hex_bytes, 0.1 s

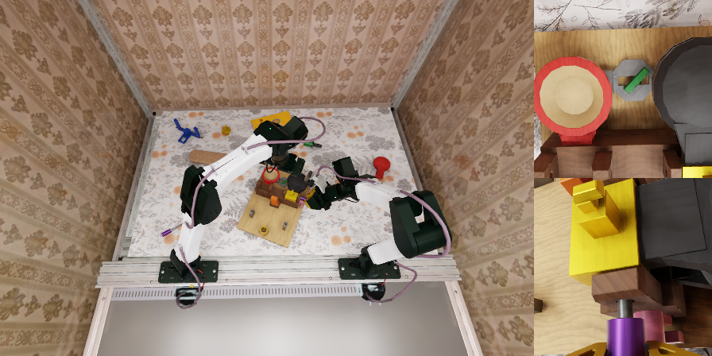R 124 887 402, -76 64 4, 36 37 86, 15. L 34 790 492, 11 96 25, 92 0 -39, 92. Camera 958, -2 87 49, 100 3 0

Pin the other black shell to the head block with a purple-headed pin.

80F800810800800800E06800800800800800800000
